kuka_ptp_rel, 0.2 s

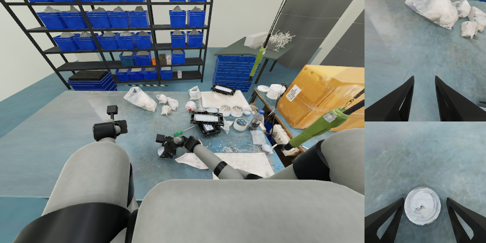R joints 1 1 -40 -86 -36 23 -55, 435 184 11, 1 71 -71, 100 -1 1, 77. L joints 16 12 30 -134 -3 71 -27, 500 399 162, 73 13 -67, 17 -99 0, 37. Torso joints 720. Base. Camera 64 61 647, 70 0 -72, 1 -100 0

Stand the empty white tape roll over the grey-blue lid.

R: PTP_REL {A1 0.11, A2 1.27, A3 0.00, A4 -3.62, A5 0.12, A6 1.59, A7 -0.63}
R: GRIP(77.9)
L: GRIP(37.7)
